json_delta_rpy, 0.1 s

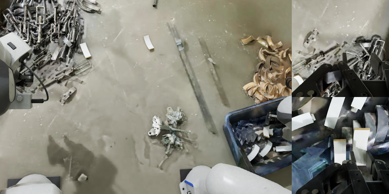R 213 -571 83, -6 7 -100, 36 93 4, 22. L 334 337 202, 0 0 -100, 0 100 0, 44. Camera 111 122 1046, 21 -20 -96, -5 -98 20

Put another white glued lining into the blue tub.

{"right": {"position": {"x": -0.2, "y": 0.2, "z": -1.2}, "grip": 0.00}, "left": {"grip": 0.49}}
